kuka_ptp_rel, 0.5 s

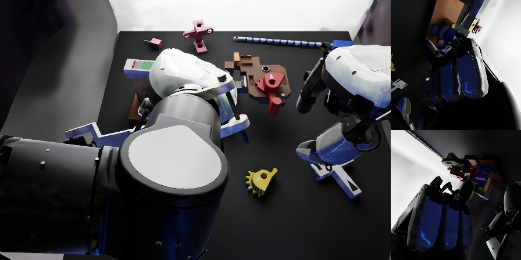R joints -35 -53 28 66 63 -109, 375 -101 110, 22 73 -65, -98 15 -16, 45, tips 39 107 69, 43 37 75, 23 74 4, 38 72 -9, 49 71 -26. L joints 20 -74 33 86 77 -17, 353 60 105, -3 -25 -97, 99 -15 0, 42, tips 33 -106 76, 34 -38 78, 17 -76 7, 31 -76 -4, 42 -80 -24. Camera 138 46 463, 56 0 -83, -4 -100 -3

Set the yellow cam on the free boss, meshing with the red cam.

R: PTP_REL {A1 -1.96, A2 -3.19, A3 -0.06, A4 6.11, A5 0.86, A6 -2.92}
R: GRIP(51.1)
L: GRIP(48.5)
